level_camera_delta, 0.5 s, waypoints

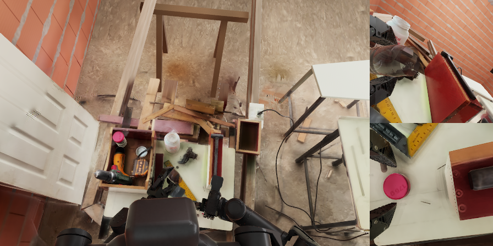R 125 1332 115, 0 100 0, 96 0 -28, 70. L -25 1255 284, 53 25 81, 42 75 -51, 49. Camera 1348, 2 92 39, 100 -2 0

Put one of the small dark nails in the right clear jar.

R534476528529506491452 L500500500500500500481
